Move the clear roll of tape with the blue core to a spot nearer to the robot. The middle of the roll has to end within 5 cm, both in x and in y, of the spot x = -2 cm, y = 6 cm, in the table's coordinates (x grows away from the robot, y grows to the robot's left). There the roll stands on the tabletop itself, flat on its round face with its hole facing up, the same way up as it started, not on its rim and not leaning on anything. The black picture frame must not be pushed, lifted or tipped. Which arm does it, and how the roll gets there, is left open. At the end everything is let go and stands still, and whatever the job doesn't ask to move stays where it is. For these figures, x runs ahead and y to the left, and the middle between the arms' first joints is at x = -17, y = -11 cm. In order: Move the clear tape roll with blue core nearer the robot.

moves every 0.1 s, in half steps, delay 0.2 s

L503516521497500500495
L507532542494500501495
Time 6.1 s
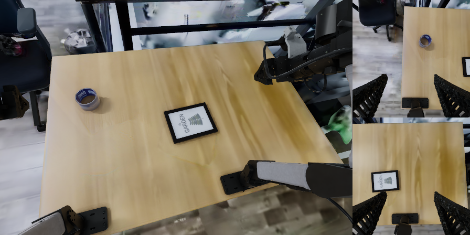C562 R581594343490588546598500520094 L407595303489589545597499525094

L510550563492500501491
L507558576492500501494
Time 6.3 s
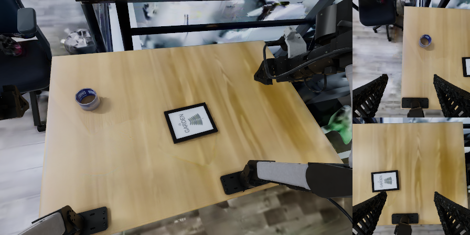C562 R581594343490588546598500520094 L407595303489589545597499525092

L502558579493498502500
L496536559
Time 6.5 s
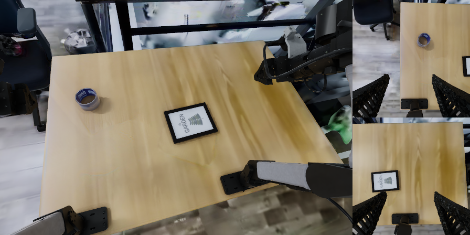C562 R581594343490588546598500520094 L410599307491590542597499523086

L499536558499496504494
L502540561499496504494
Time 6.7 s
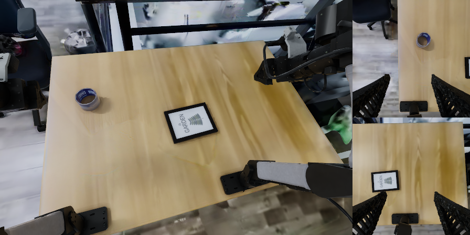C562 R581594343490588546598500520094 L411604312492592539598499522084

L506554572495498503500
L501546555
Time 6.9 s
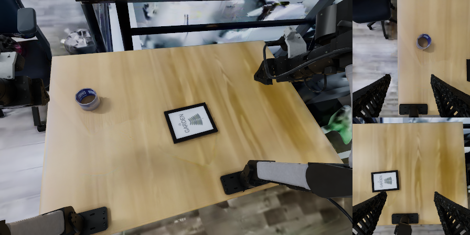C562 R581594343490588546598500520094 L410607316492592538597500522081

L498548556496498502494
L501546558497498503494
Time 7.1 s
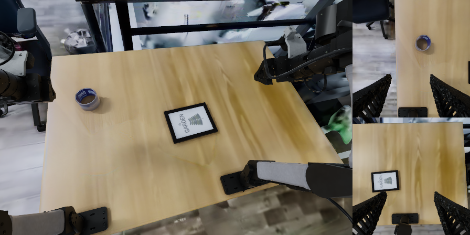C562 R581594343490588546598500520094 L412612322492593535598501521078

L505558569496498505500
L504546555
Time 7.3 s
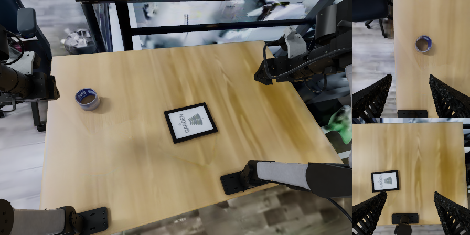C562 R581594343490588546598500520094 L412614324492594534598501522075

L501542555497498503494
L499542558500498503494
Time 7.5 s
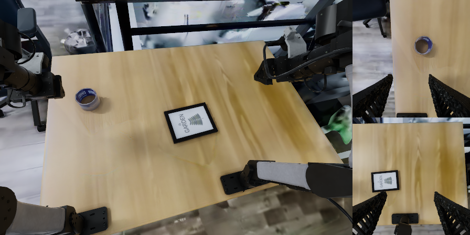C562 R581594343490588546598500520094 L413621330492595531598502521073

L501554568497500503500
L501540558
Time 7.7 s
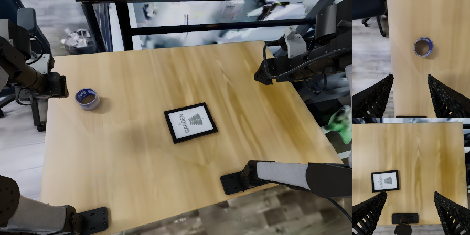C562 R581594343490588546598500520094 L413625332491595529598502521069

L500538557500500503494
L497536554502498504494
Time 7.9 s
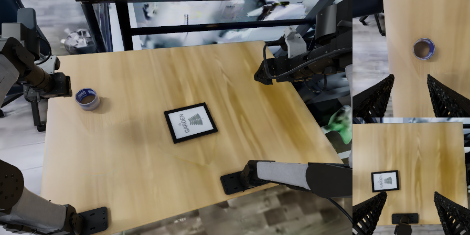C562 R581594343490588546598500520094 L413630336492596526598503520067

L497542557501498506500
L499546551
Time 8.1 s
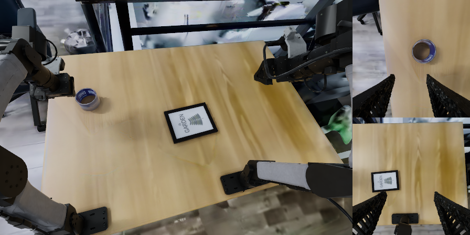C562 R581594343490588546598500520094 L413634339492597525598503520063

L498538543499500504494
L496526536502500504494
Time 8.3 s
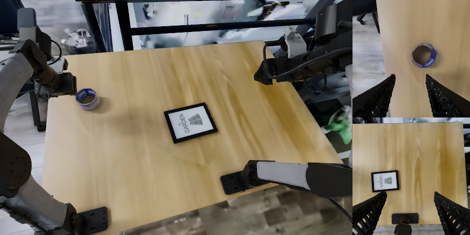C562 R581594343490588546598500520094 L413638343492597523598504520062

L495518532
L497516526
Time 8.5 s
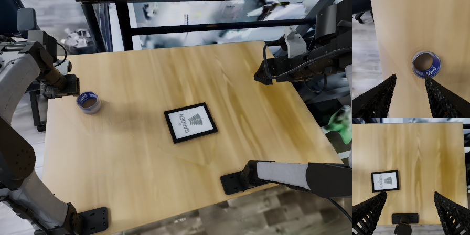C562 R581594343490588546598500520094 L413642345491597522598504520058

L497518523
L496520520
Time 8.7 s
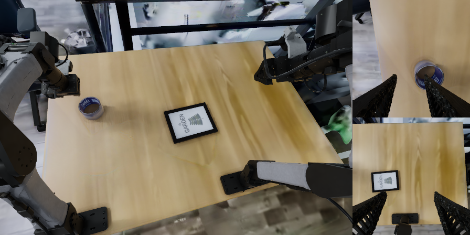C562 R581594343490588546598500520094 L413643346491597522598504520056

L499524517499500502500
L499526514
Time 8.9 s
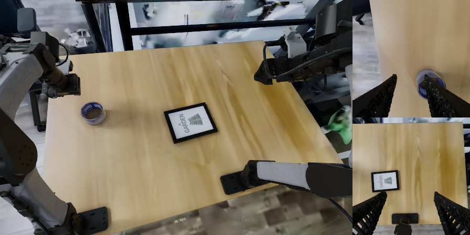C562 R581594343490588546598500520094 L413644347491597523598504520056

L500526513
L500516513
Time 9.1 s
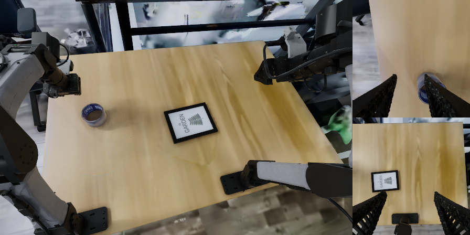C562 R581594343490588546598500520094 L413646348491597523598504520056

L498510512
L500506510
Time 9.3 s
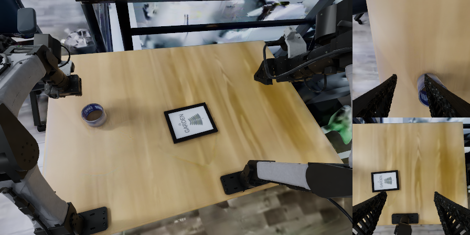C562 R581594343490588546598500520094 L413647348491597522598504520056

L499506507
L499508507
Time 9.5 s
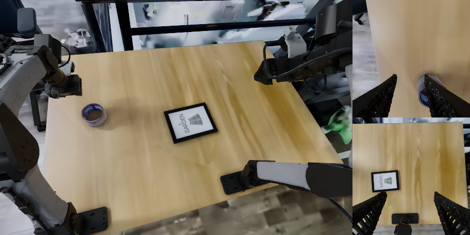C562 R581594343490588546598500520094 L413647348491597523598504520056

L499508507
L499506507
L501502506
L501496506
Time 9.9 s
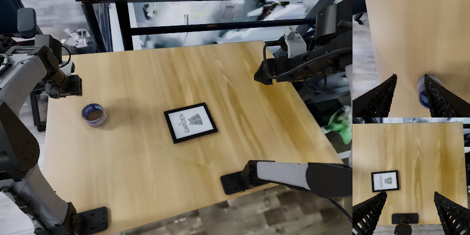C562 R581594343490588546598500520094 L413648349491597522598505520056

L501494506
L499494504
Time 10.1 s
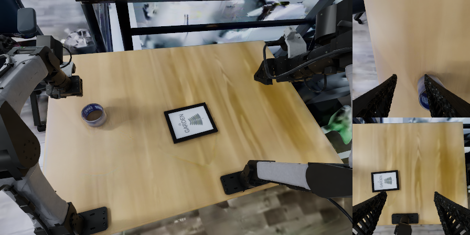C562 R581594343490588546598500520094 L413649349491597521598505520056

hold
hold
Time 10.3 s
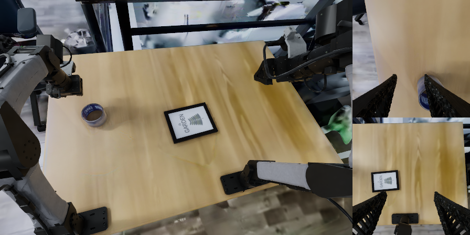C562 R581594343490588546598500520094 L413648349490597522598505520056

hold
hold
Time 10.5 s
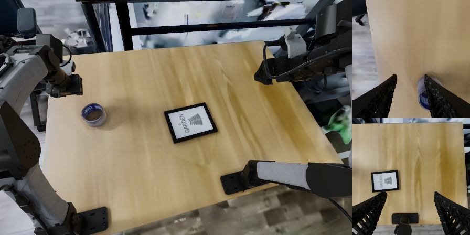C562 R581594343490588546598500520094 L413648350490597523598505520056

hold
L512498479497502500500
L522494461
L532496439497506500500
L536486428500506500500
